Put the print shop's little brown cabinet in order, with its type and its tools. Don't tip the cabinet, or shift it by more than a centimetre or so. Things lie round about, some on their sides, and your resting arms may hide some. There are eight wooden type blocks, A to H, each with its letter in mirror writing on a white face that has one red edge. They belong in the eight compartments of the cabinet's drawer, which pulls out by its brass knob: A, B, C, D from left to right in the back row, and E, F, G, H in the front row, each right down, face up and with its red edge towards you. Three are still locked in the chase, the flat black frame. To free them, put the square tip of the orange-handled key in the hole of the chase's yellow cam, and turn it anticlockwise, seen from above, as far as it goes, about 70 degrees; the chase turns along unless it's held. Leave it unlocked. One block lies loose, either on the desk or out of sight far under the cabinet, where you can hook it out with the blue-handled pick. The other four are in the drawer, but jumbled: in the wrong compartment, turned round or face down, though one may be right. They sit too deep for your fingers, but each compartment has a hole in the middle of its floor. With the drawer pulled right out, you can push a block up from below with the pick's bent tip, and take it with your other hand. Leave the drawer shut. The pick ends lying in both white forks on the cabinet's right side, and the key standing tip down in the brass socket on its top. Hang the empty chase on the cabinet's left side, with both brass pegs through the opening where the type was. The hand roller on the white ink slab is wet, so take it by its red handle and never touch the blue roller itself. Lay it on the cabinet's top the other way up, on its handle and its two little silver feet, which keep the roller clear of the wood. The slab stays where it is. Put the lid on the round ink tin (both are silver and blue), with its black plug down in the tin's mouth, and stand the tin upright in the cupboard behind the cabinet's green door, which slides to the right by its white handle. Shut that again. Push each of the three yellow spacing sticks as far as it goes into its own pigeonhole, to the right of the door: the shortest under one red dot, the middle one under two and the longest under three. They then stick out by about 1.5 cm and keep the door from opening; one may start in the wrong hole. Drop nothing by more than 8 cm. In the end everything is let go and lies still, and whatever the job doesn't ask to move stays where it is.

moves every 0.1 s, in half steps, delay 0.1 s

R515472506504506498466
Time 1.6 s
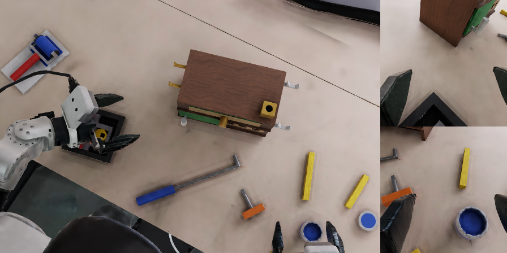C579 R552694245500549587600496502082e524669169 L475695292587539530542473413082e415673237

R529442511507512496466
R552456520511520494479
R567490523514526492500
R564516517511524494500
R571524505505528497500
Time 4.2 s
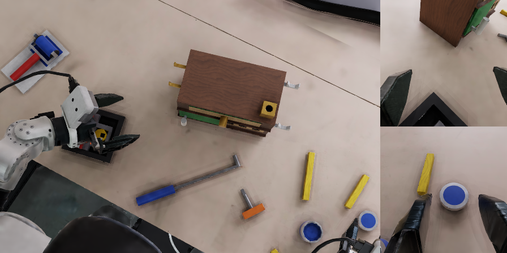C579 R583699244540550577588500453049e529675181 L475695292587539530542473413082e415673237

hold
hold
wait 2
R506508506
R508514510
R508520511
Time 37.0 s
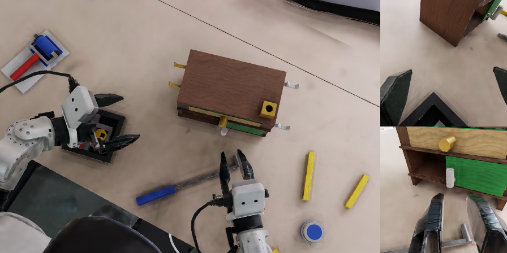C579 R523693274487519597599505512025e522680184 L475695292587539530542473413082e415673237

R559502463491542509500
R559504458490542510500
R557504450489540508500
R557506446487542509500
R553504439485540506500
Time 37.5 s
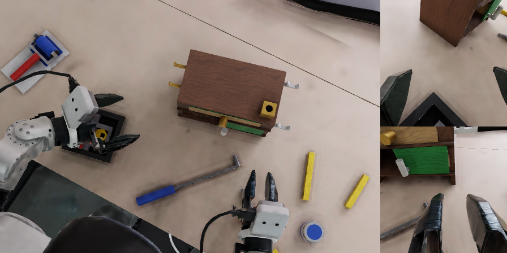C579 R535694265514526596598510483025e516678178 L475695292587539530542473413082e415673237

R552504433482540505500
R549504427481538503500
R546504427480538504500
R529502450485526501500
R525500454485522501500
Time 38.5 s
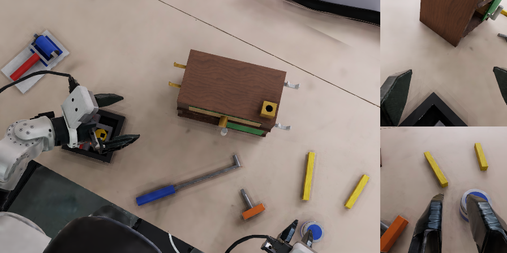C579 R552694243551544574581504442025e509673169 L475695292587539530542473413082e415673237

R512518480491510500500e509490491
R508520482492508502500
R507518483493508504500
R507518485492506502500
R509516484491506500500
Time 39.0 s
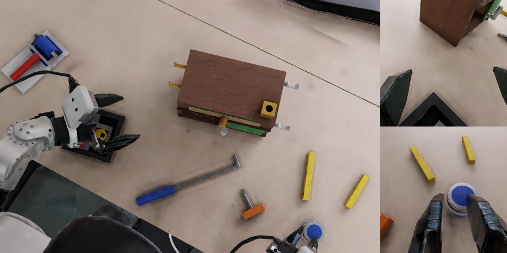C579 R555697241556547568577501436025e510672169 L475695292587539530542473413082e415673237

R507516485492506502500
R504512486494504501500
R500510488e502492492
R498508492
R497506495
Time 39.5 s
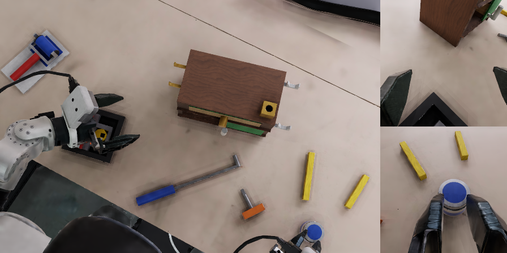C579 R556698239558549566575499434025e510672169 L475695292587539530542473413082e415673237

R496506493
R496506493
R497504495
R498502496
hold
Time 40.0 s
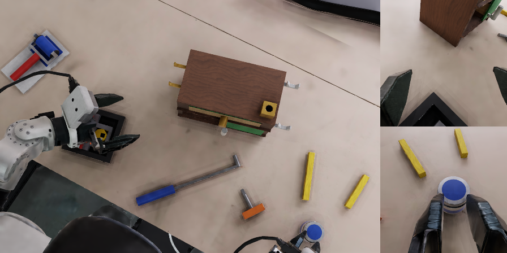C579 R556698239558550565575499434025e510672168 L475695292587539530542473413082e415673237

hold
hold
hold
R500500500500500500534
R500500500500500500534
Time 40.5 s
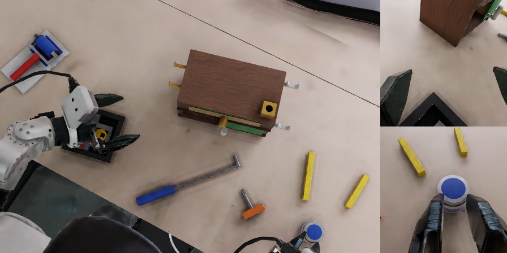C579 R556699238558550565575499434037e510671168 L475695292587539530542473413082e415673237

R500500500500500500522
hold
hold
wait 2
R503510505
R506516511
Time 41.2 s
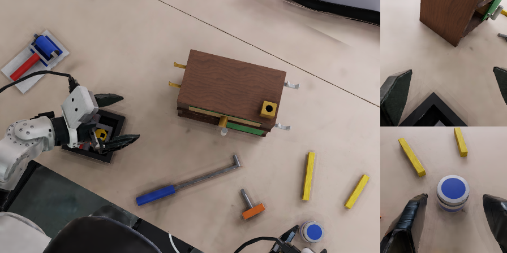C579 R556699239557550565575499434058e511672169 L475695292587539530542473413082e415673237

R508522510
R506514506
R505514504
R506514506
R507514508
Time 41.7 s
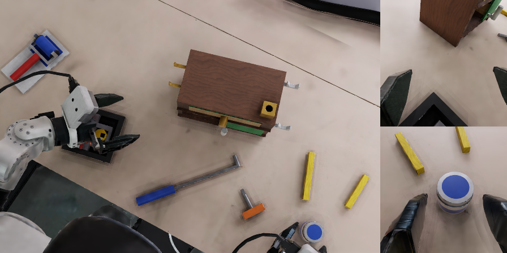C579 R557702240557551565575499434058e511673170 L475695292587539530542473413082e415673237

R507514508
R507514508
R505510504
R502504504
hold
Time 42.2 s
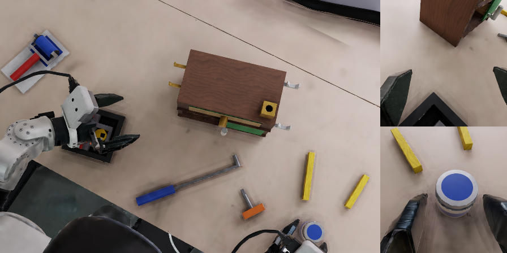C579 R558705241557551565575499434058e512674171 L475695292587539530542473413082e415673237

hold
hold
hold
hold
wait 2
R500502500499500503460
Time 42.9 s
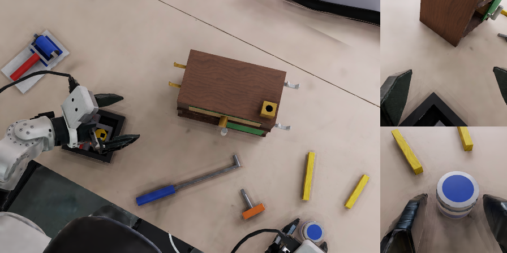C579 R558705241557550565575499434058e512674171 L475695292587539530542473413082e415673237

R500500500501500502460
R502500499501500502460
R502498499500500500464
R502498499500500500464
R500498500500500500464
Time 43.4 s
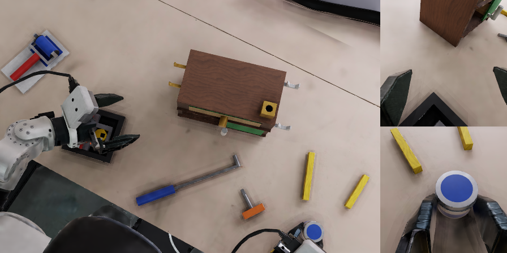C579 R558705241557551564575499434038e512674172 L475695292587539530542473413082e415673237

R500486500
R500474500
R498466501
R498466501
R482462512497492499490
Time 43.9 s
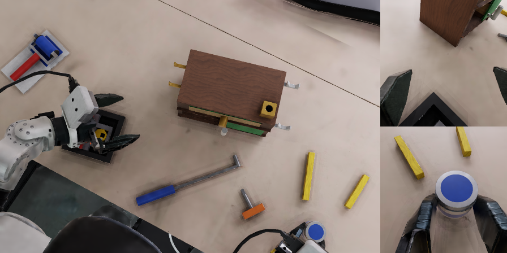C579 R558701241557551565575500434038e513674172 L475695292587539530542473413082e415673237

R463458525492484498490
R446460534487476498490
R440466535485474497490e566498521
R434474534483472498490e604474519
R429476537484470500490
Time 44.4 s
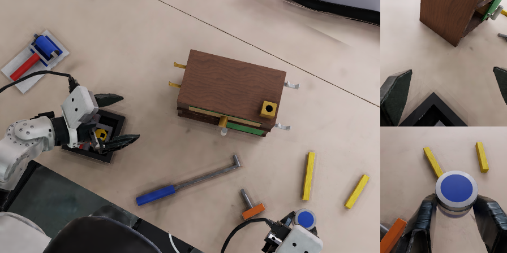C579 R550692248549555568584490447038e523674177 L475695292587539530542473413082e415673237

R423480538488474507490
R421484539489476508490
R420496537488480511490
R423502535488480507490
R429518532486484508490
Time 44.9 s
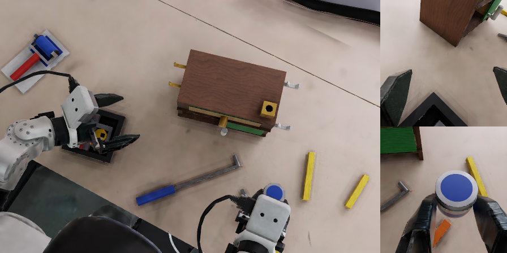C579 R536687257537559572592490462038e539672188 L475695292587539530542473413082e415673237

R438526532488486507490
R439534534489490508490
R444534535493492508490
R444532540498494508490
R450528541502496504490
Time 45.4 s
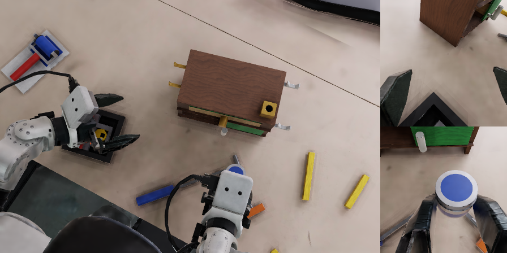C579 R521693265525566571596496471038e535678202 L475695292587539530542473413082e415673237

R444520544510496501490
R446514543515496499490
R464506534514498497490
R470500528516498496490
R470494528519498494490
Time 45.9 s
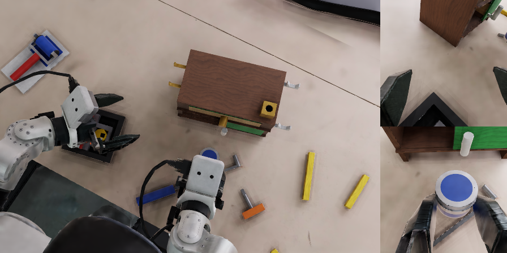C579 R511697273522562576596499473038e527682206 L475695292587539530542473413082e415673237

R468490529522496495490e472508504
R477492529516498496490e477506508
R488492527511498496490
R491494525509498495490
R495492523507498496490
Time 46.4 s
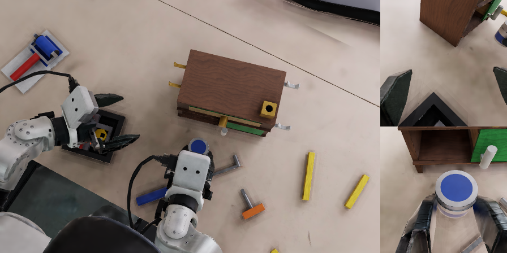C579 R506697277522554581597499475038e523683207 L475695292587539530542473413082e415673237

R492492523508498498490
R493492524508500498490
R493492524508500498490
R493490517506498499490
R497492511
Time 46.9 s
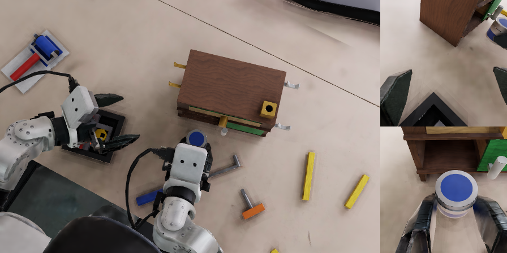C579 R505697281522551583597499475038e523683209 L475695292587539530542473413082e415673237

R497492506
R498492508
R499492507
R498492505
R497492504
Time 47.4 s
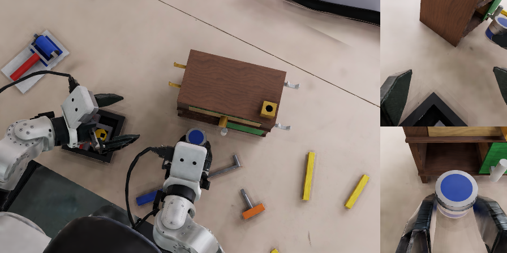C579 R505696282521551583597499476038e523683210 L475695292587539530542473413082e415673237

R497494504
R497496504
hold
hold
hold
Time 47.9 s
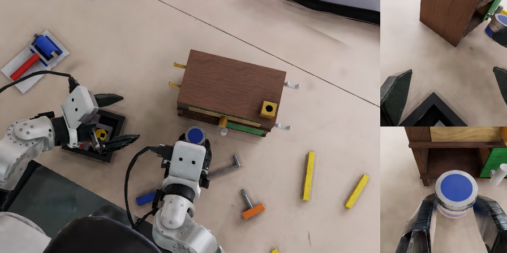C579 R505696282521550584597499476038e523683211 L475695292587539530542473413082e415673237

hold
R504502516
R511506533
R515506544
R516506546
R512504543
R512506539
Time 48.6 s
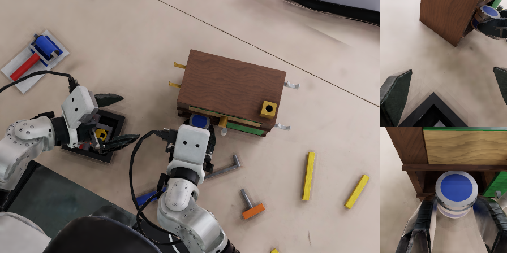C579 R507696291522549585597498476038e523682216 L475695292587539530542473413082e415673237

R509506529
R509504525
R507502521
R506502519
R505502518
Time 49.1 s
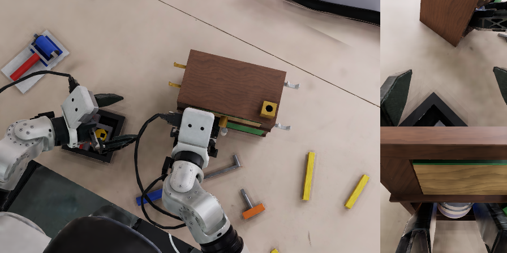C579 R509696296522549584597498476038e523680221 L475695292587539530542473413082e415673237

R505502518
R505500513
R504502507
R504506503
R503506501
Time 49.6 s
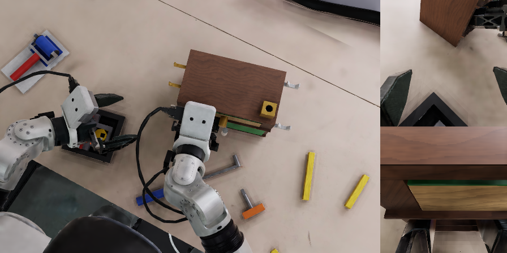C579 R509697298521550584597499476038e523680222 L475695292587539530542473413082e415673237

R503506501
R502506499
R502506499
R502506499
R502506499
R504506498
R503504496
R501504497498500501514
R501504497498500501509
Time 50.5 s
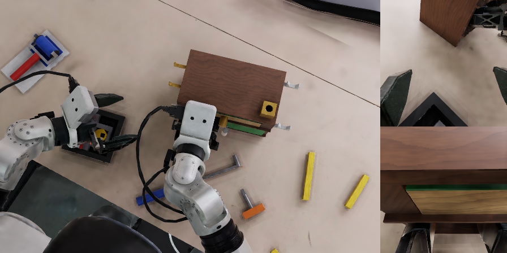C579 R509697299521549584597500476038e523680222 L475695292587539530542473413082e415673237

R502504499498502501507
hold
R499504498500500500505
R499504498500500500505
R498502488500500500505
R495500478498500501505
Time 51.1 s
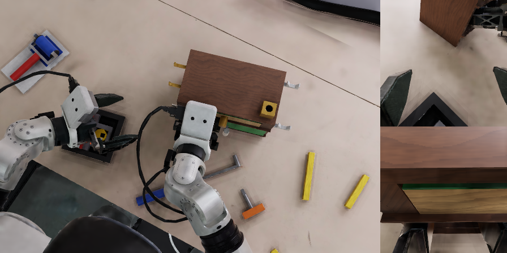C579 R509697299522549584597500475040e523680221 L475695292587539530542473413082e415673237

R492500468498500501505
R492494468
R490488469
R490488469
R490488469
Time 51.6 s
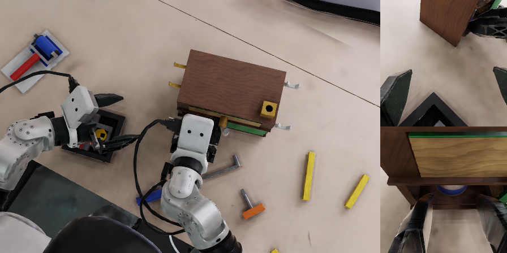C579 R508698292522550584597499475045e523681218 L475695292587539530542473413082e415673237

R488490470
R488490466
R488488461
R501478447513490507500
R508468436522484511500
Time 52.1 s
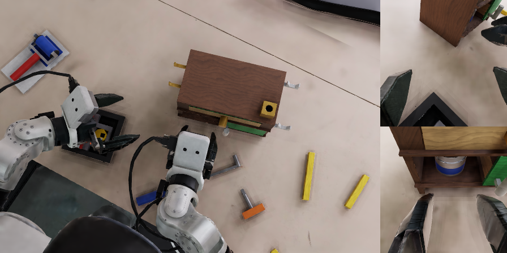C579 R507697285521550584597499476045e524682211 L475695292587539530542473413082e415673237

R508470452519486510500
R503460469524482510500
R511466471522478506500
R517476473518482504500
R513474491517478502500
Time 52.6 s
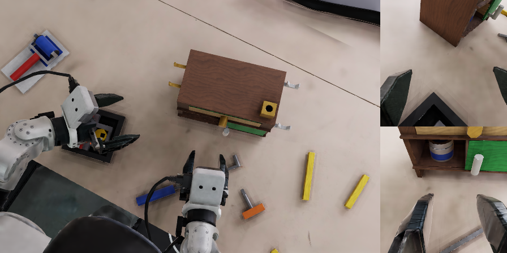C579 R511693273507541591599505491045e535678197 L475695292587539530542473413082e415673237

R520482498516474496500
R524490507511478492500
R518494515509486495500
R512496518505492497500
R515498515503496496500
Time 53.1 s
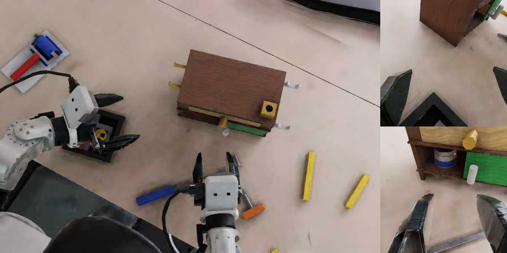C579 R513692275494535594600503505045e541673193 L475695292587539530542473413082e415673237

R515498515503496496500
R513498516
R515500515504496498500
R510498510
R507496505
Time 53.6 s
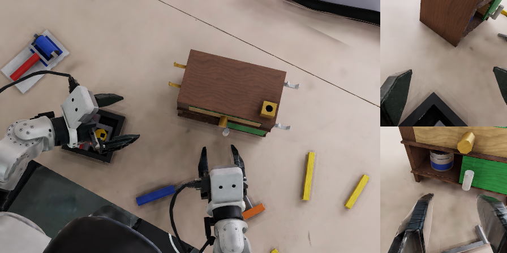C579 R515693278491534594600500510045e542672195 L475695292587539530542474413082e415673237

R506492503
R505492502
R505492502
R505492502
R503494501
R503494501
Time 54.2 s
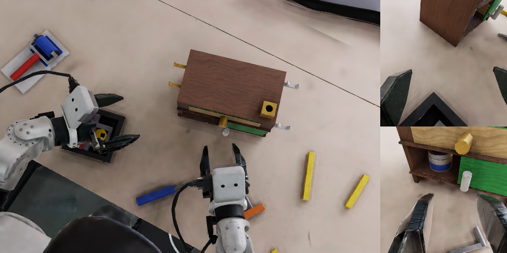C579 R516693278491534594600500510045e542672195 L475695292587539530542474413082e415673237

hold
hold
hold
hold
hold
R500502500498500501479
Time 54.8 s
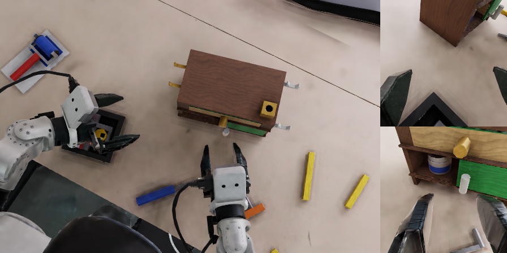C579 R516692278491533594600500510045e542672195 L475695292587539530542474413082e415673237

R500502500500500500479
R500500500500500500488
hold
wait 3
R506506515
R512510530
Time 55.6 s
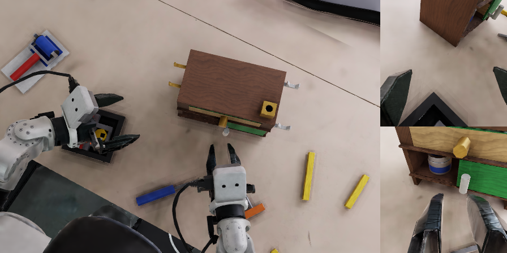C579 R516692279491533594600500510025e542672196 L475695292587539530542474413082e415673237

R515512544
R514512547
R490510535
R467510523
R449506514
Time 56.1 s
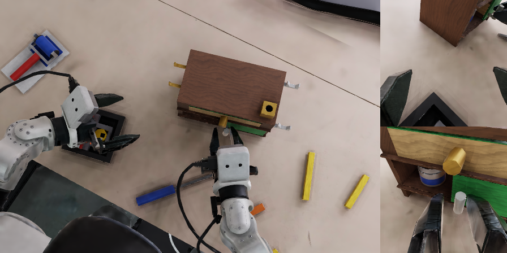C579 R515694287491532594600501509025e540674203 L475695292587539530542474413082e415673237

R443504513
R445504512
R448504510
R461504508
R467504507
